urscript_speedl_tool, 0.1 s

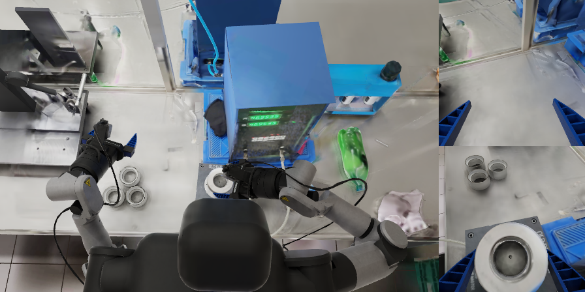R 9 1124 286, -72 66 21, 28 0 96, 84. L -326 1090 441, 24 54 80, 96 0 -29, 102. Camera 1268, 0 94 34, 100 0 0

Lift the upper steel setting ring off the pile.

speedl(in_tool([-0.021, -0.008, 0.037, 0.03, -0.20, 0.00]), a=5) # right
rq_move(85) # right
speedl(in_tool([0.000, 0.000, 0.000, 0.00, 0.00, 0.00]), a=5) # left
rq_move(0) # left
